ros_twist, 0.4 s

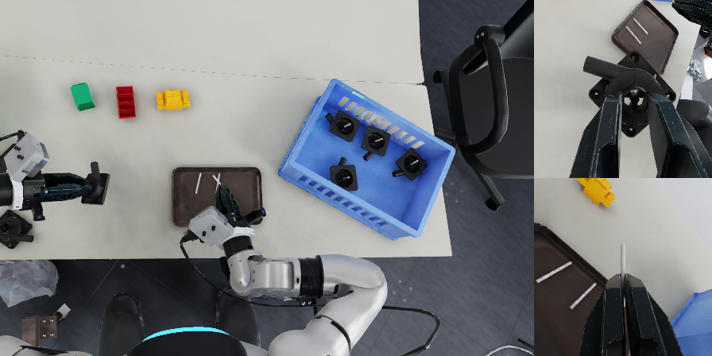R 279 -70 83, 93 16 -34, 35 -71 61, 2. L 290 166 107, 13 -87 -49, -78 -39 49, 17. Camera 141 3 860, 20 -19 -96, -6 -98 18

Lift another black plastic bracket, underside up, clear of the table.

right_twist: {linear: {x: 0.025, y: -0.002, z: 0.095}, angular: {x: -0.77, y: -0.92, z: 0.48}}
right_gripper: {position: 0.000}
left_twist: {linear: {x: 0.005, y: -0.089, z: 0.060}, angular: {x: -0.89, y: 0.32, z: 0.17}}
left_gripper: {position: 0.000}
